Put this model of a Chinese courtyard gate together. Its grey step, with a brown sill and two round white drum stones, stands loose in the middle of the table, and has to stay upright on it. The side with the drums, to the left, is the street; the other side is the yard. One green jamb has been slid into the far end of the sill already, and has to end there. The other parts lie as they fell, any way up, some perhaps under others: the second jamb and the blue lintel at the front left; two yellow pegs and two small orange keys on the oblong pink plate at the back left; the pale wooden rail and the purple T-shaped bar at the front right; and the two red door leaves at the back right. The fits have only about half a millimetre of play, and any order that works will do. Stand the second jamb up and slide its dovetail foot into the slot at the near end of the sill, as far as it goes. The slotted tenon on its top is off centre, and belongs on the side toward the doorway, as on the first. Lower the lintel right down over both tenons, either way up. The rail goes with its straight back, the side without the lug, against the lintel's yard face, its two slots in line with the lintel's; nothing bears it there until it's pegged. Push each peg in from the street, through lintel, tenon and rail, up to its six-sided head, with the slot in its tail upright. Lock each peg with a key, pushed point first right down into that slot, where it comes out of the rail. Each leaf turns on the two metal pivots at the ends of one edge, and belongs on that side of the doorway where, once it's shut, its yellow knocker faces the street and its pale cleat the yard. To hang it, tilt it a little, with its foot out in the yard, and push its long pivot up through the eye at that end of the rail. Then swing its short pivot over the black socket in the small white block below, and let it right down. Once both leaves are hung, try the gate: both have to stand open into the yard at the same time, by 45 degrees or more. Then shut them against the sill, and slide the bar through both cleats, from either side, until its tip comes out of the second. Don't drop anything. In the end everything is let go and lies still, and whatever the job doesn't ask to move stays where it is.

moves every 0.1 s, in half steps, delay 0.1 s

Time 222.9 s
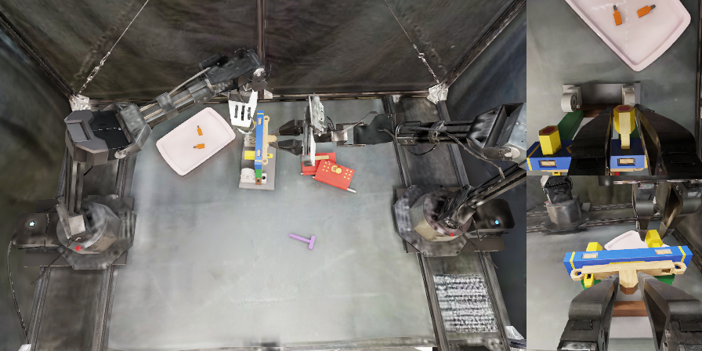C570 R507677342404528507509506599019 L490678355479598499503502600023

L518502494
L518500494
L522498493
L525498492
L519498493
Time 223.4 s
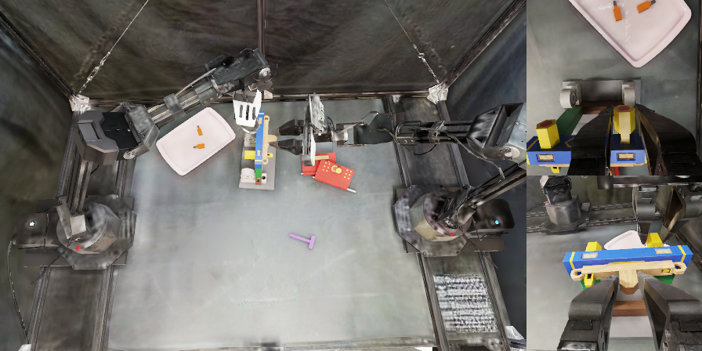C570 R507677342404529507509506599019 L493678355479598499503502600023

L516498493
L516498493500502500500
L515500492
L515498492
L514498493
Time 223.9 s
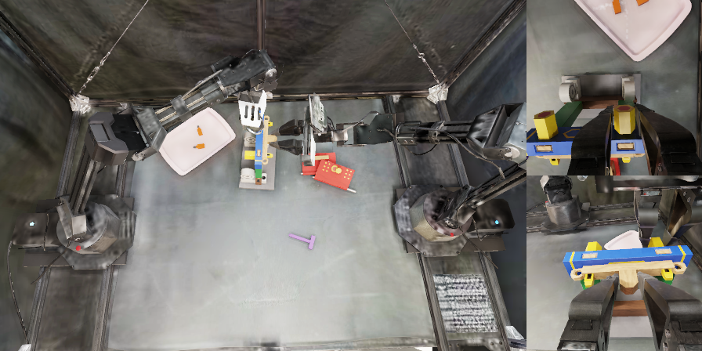C570 R507677342404529507509506599019 L495678355479598499504502600023

L511498493
L509498492
L506500492
L506500492
L506498492
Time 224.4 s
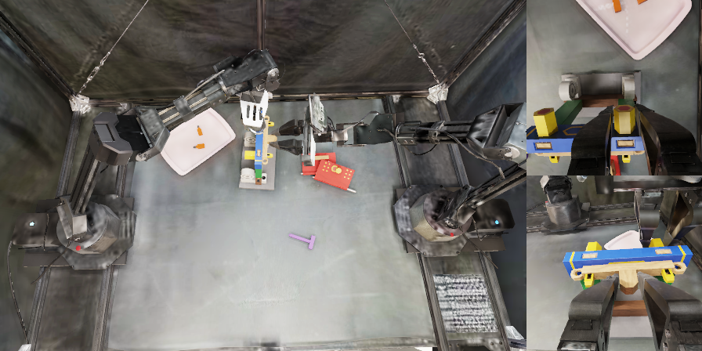C570 R507677342404528507509506599019 L496678355478598499503502600023

L506500492
L506498492
L505498494
R500500500498500499517 L503498497
R500500500498500499517 L500500500500500500500
R500500500500500500513 L497500500500500500516
R500498506 L492500504500498503516
R502500507 L492500504500498503511
R502500507 L487500510
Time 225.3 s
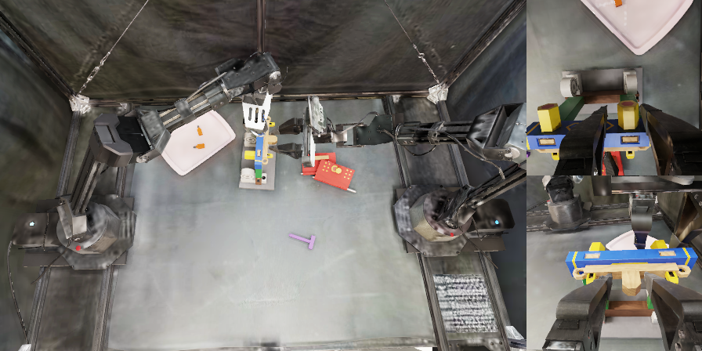C570 R507677342404529506508505600033 L498678353480598500505501600038

R502500507 L486500514
R503502505 L484500515
R502502504 L490500512
R512498505 L490490512
R522494505 L492478512
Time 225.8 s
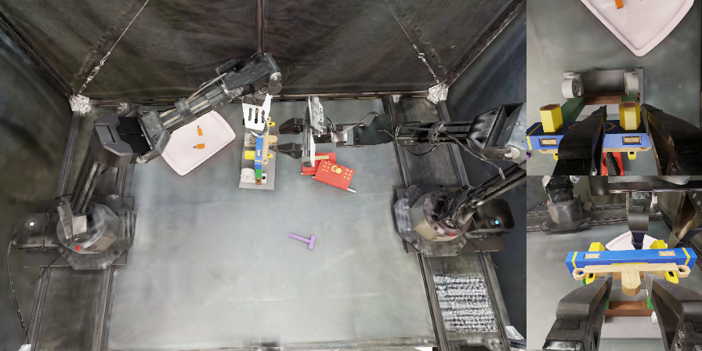C570 R507677342404529506508506599033 L497678353479598499504501600038

R539484497 L485468511500496503500
R553476484497498500500 L477462512499494507500
R554468464493490499500 L450474515498488514500
R550464451491486498500 L428490520499484520500
R538474459494488498500 L438498518499486517500
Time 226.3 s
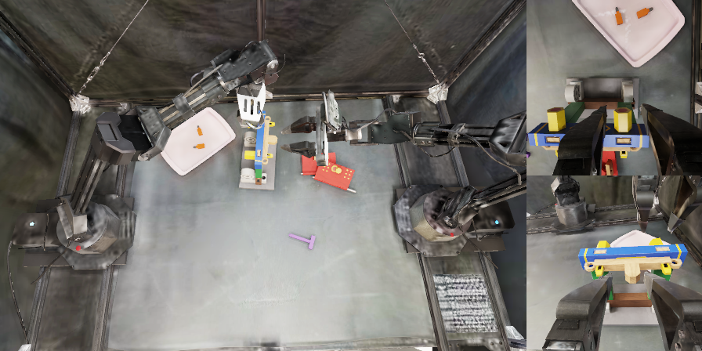C570 R516671338404529502505509599033 L490674356471596497498502600038

R533482458495488493500 L433500514501484517500
R535484456492488491500 L426506510502484520500
R536484454493486489500 L423510508500484518500
R540488456495488488517 L430528509501486517500
R545492457494490485517 L438544505501488514500
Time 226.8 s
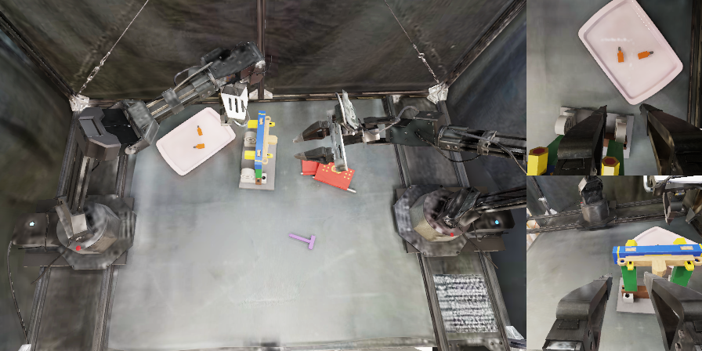C570 R523665328406533491496515599041 L476678359458591493486502599038

R541496461496492486509 L452546501501492511500
R541500470497496485500 L462554499501494508500
R543506471499498483500 L469562497500496506500
R545506475499498483500 L473566495
R554512480500502479500 L473562495500498503500
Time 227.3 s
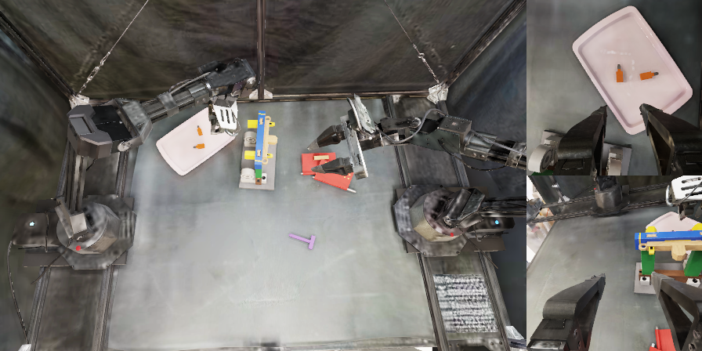C570 R531663321410542486494518598050 L469693359453588491482501598038

R562514482501506474500 L473558495
R561522496503512471500 L478534495
R555532510506518471500 L487514497
R541538529510524472500 L490500499
R526536538511524475500 L493496499
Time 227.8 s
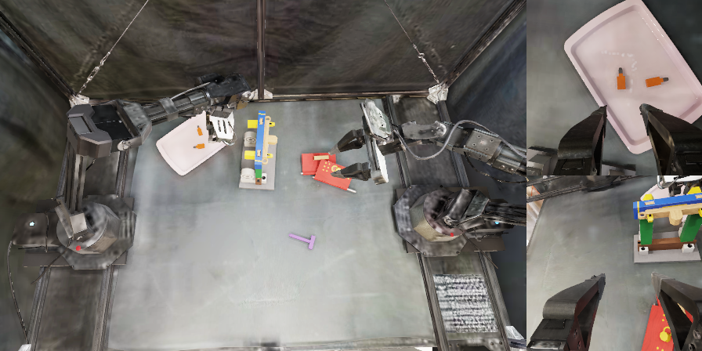C570 R544667322420560498511517598050 L466701358453588491482500598038

R514528530510518482500 L493494499
R507518529510516488500 L493494499
R502508528511514493500 L494494500
R499504528511514496500 L496496502
R498500524510512498500
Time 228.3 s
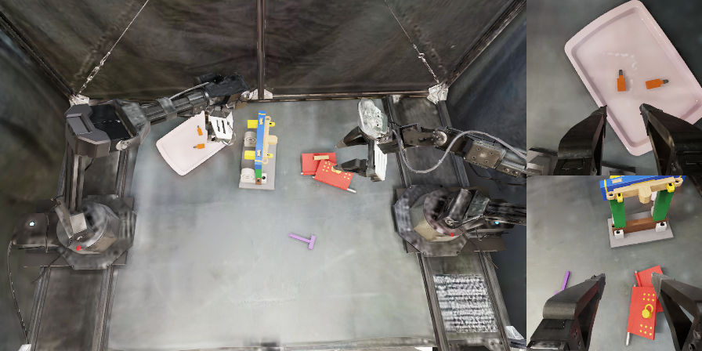C570 R546670328426566511523510597050 L465700358452587491482500598038

R496500520508508496500
R494498516507506498500
R493494518507508501500
R492492519509508502500
R490492515507506501500
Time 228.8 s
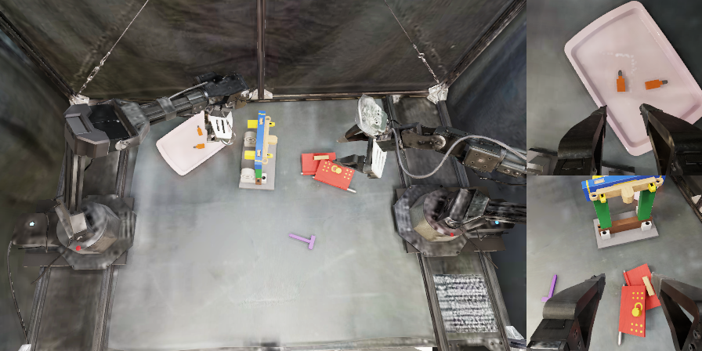C570 R547670331428566519530505595050 L465700358452588491482500598038

R491494511504502501500
R492496506
R490496505
R492498506
R493498505
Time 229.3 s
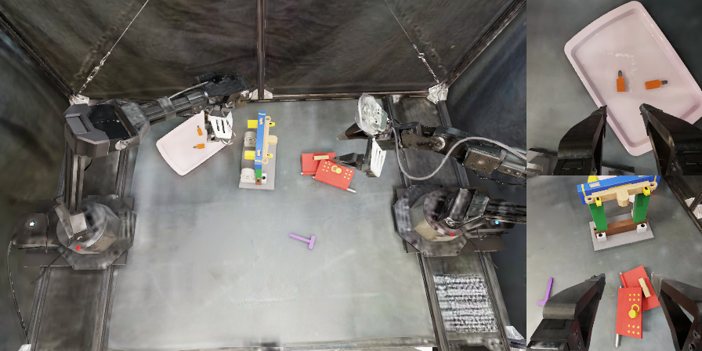C570 R546669332428566521531504595050 L465700358452588491482500598038

R495498503
R496498502
hold
hold
hold
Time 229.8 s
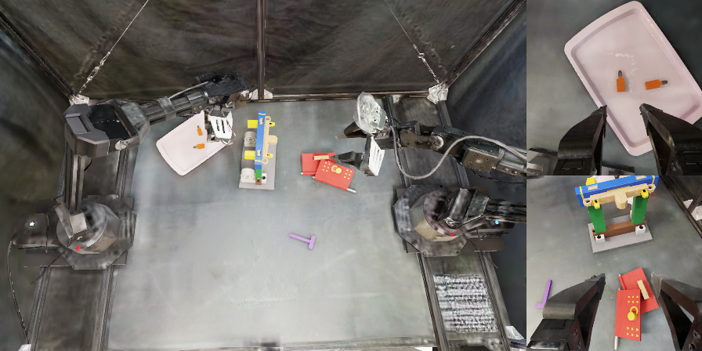C570 R546669332428566521531504595050 L465700358452587491481500598038

hold
L501482483497498495500
L506464465495500488500
L504434443492502475500
L505420423490504468500
L504412409489506464500
L499412399487506463500
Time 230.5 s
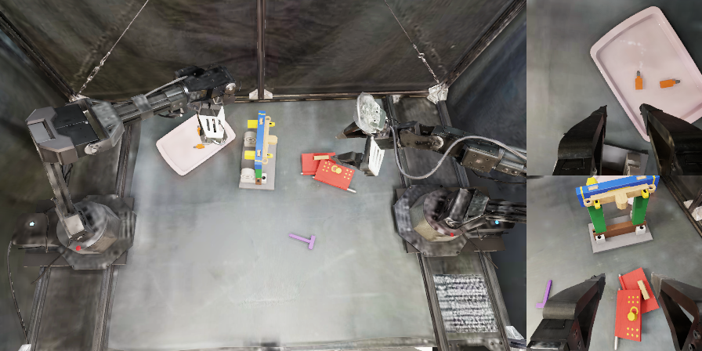C570 R546669332428566521531504595050 L464685347468594486482508598038

L500424401485508461500
L504436406485508461500
L527456425487508460500
L546474442488508458500
L566486462489506457500
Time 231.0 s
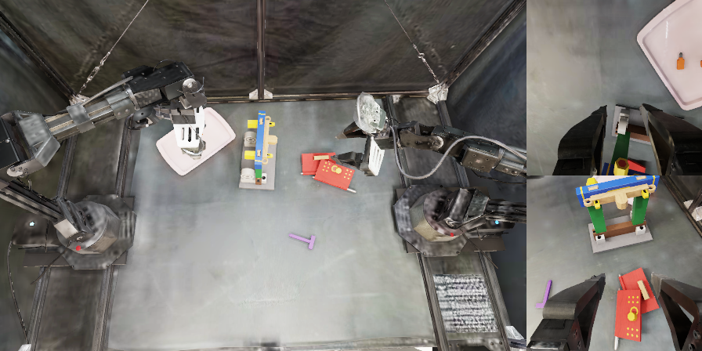C570 R546669332428566521531504595050 L466670330498598479491521597038

L576492472492504457500
L583488479493502455500
L584484482493502455500
L584478485493500455500
L583472489496498455500
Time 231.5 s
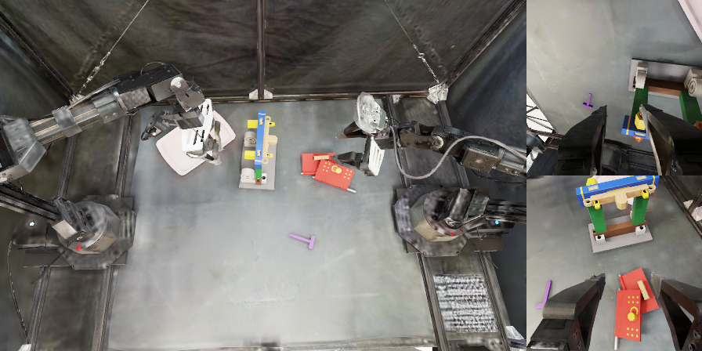C570 R546669332428566521531504595050 L481665326530592475501526597038

L582466493496496455500
L579462496496494455500
L575456501496492455500
L573452507498488456500
L569446514498484456500
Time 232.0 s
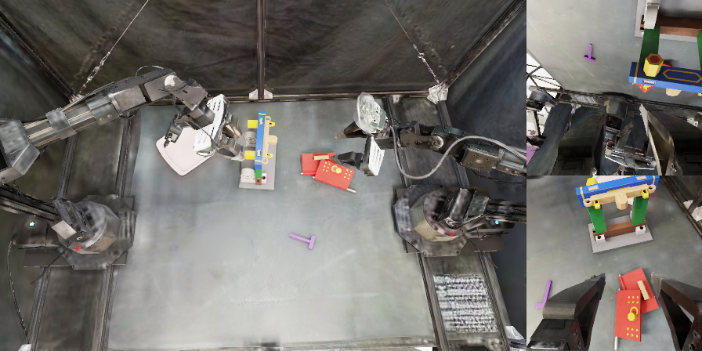C570 R546669332428566521531504595050 L496654325560576476507525597038

L565442519498484456500
L560440525499482457500
L555438534499478457500
L547436540498474459500
L542434546500472460500
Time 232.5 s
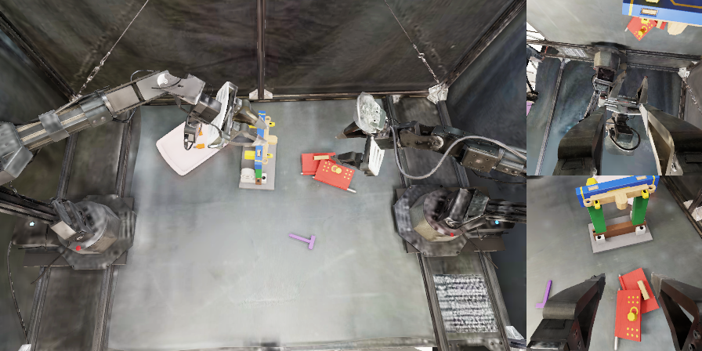C570 R546669332428566521531504595050 L506640330583553486502522598038

L534434553500470463500
L527436557500468463500
L517440564497466466500
L510442569496464468500
L499446575496460471500
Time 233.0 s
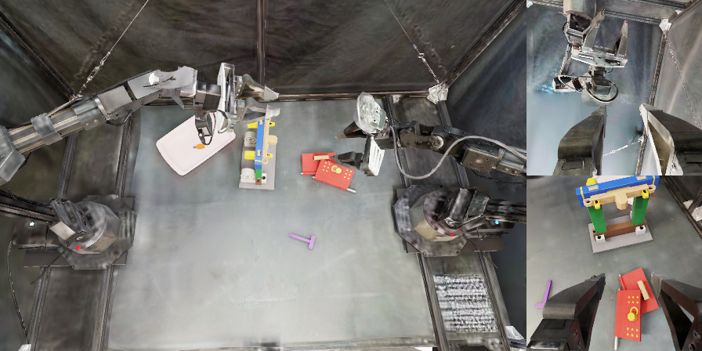C570 R546669332428566521531504595050 L509625341595529507486522597038

L494450579496458473500
L484458581494458476500
L478466581493458478500
L469474583491456482500
L460482584489454485500
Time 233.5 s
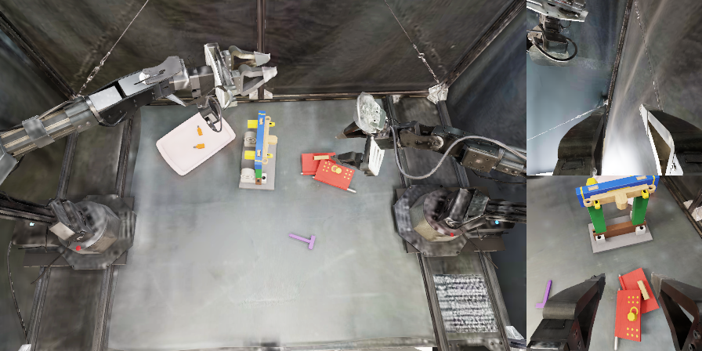C570 R546669332428566521531504595050 L504615356593512535463528589038

L453494581489452488500
L448502579487454491500
L466508552490468494500
L461514549488470498500
L452522554486464498500
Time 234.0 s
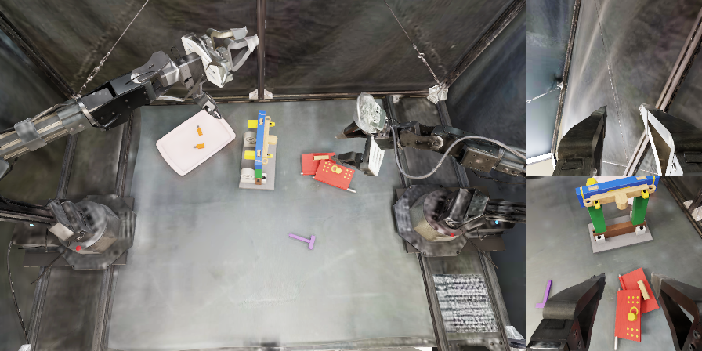C570 R546669332428566521531504595050 L494613368580509559442536573038

L462520544487472500500
L458528540485472503500
L448536543480468504500
L457530535483474501500
L456538531482472503500
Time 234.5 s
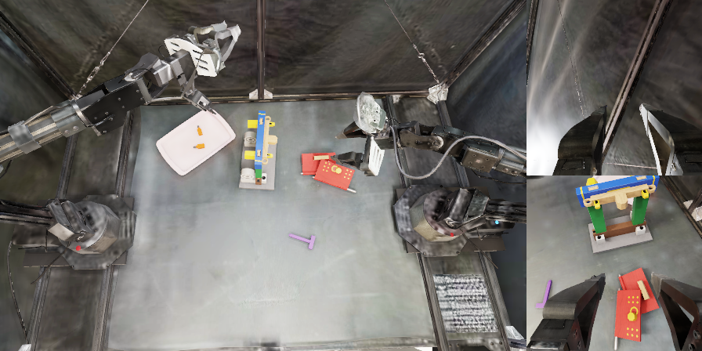C570 R546669332428566521531504595050 L483616376565516574428542555038

L446548530479468506500
L458544522482476506500
L457548516479478509500
L449556514475474511500
L456550512479478509500
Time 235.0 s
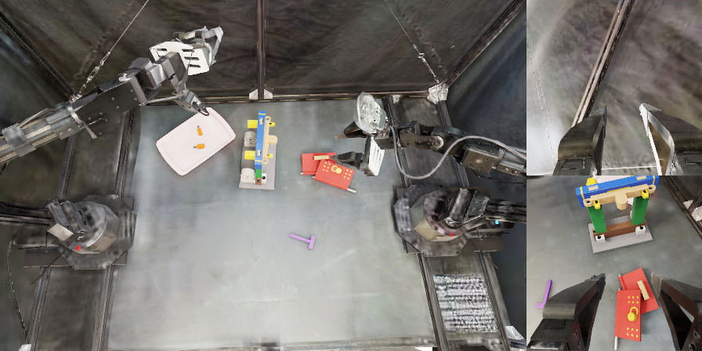C570 R546669332428566521531504595050 L472624379550529582417544535038

L455554507477478512500
L450564500473478514500
L459554499475480511500
L458556493475482511500
L454564487470482514500
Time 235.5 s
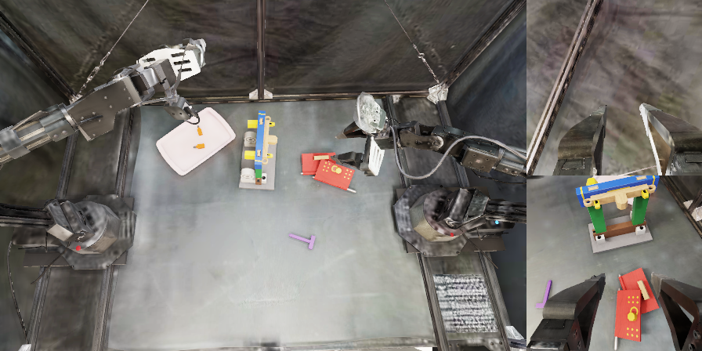C570 R546669332428566521531504595050 L462632378535545582411543515038

L462556489476484513500
L463560482473486514500
L460566474469486515500
L465556476473488514500
L465558470471488515500
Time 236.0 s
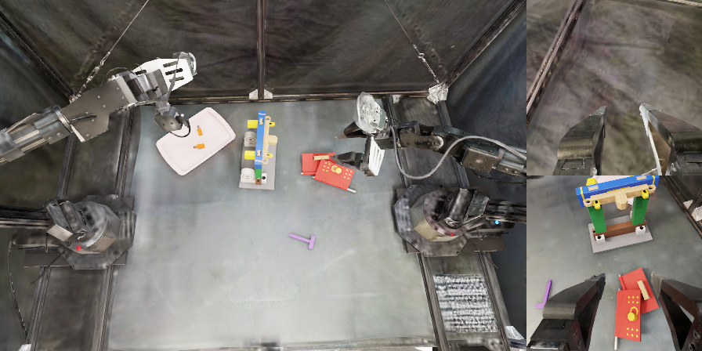C570 R546669332428566521531504595050 L454643374523563575407536498038

L461564462467490517500
L469554466471492512500
L477562465468492513500
L481574463463492516500
L486562473473494514500
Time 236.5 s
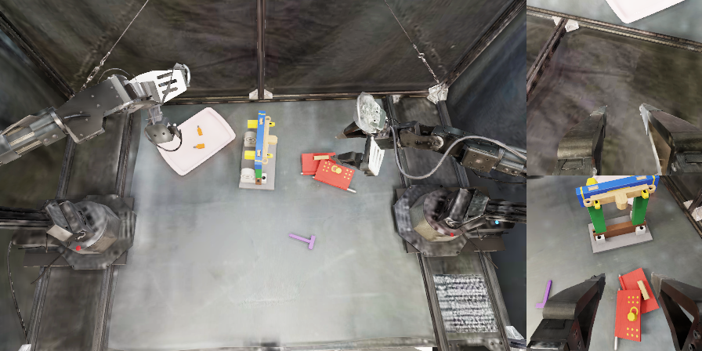C570 R546669332428566521531504595050 L447652366513578561405527486038

L503572487476494513500
L514586496474494515500
L517592499473494514500
L519592503474494512500
L520592507477494509500
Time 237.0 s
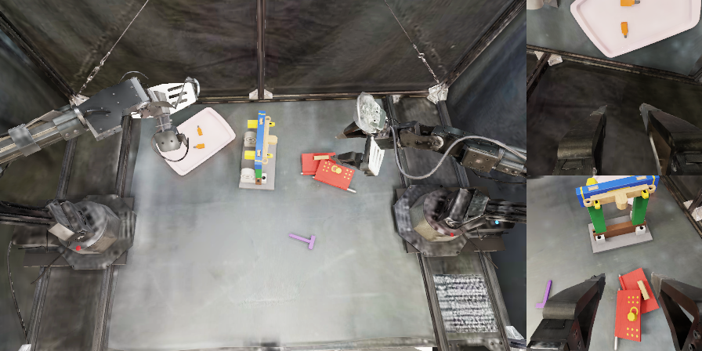C570 R546669332428566521531504595050 L448667364505588547404517479038

L523594509477492509500
L519568508484494507500
L515566504484494507500
L516568503484492507500
L513570503484492507500
